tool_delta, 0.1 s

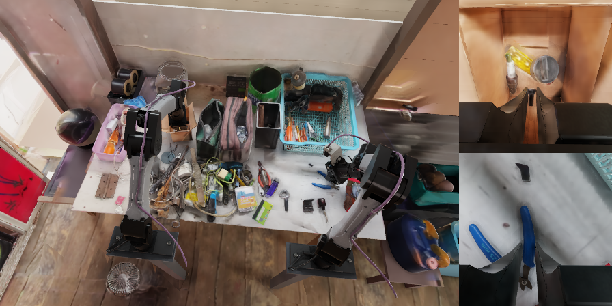R 428 1013 483, -41 80 44, 75 2 66, 16. L -205 987 701, -5 95 32, 99 1 14, 10. Camera 1031, 1 86 50, 100 -2 0

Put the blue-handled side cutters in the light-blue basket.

R500500500500500500484 L500500500500500500514
